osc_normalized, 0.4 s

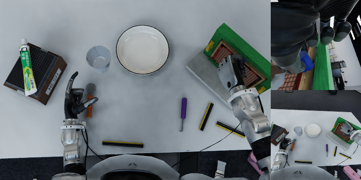R 352 -288 164, 58 -56 -59, -69 -72 1, 21, tips 7 -75 136, 5 -109 135, 13 -74 87, 27 -78 83, 40 -81 75. L 286 148 91, 59 -76 26, 80 60 -5, 85, tips -15 44 135, -17 150 126, 5 79 82, 19 82 79, 34 82 75. Camera 61 -6 947, 25 1 -97, 4 -100 0

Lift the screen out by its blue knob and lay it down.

[-0.001, 0.001, 0.006, 0.000, 0.000, 0.000, 0.56, 0.000, 0.000, 0.000, 0.000, 0.000, 0.000, 0.000, 0.000, 0.000, 0.000, 0.000, 0.000, 0.000, 0.000, 0.000, 0.000, 0.000, 0.000, 0.000, 0.000, 0.000, -1.00, 0.000, 0.000, 0.000, 0.000, 0.000, 0.000, 0.000, 0.000, 0.000, 0.000, 0.000, 0.000, 0.000, 0.000, 0.000]
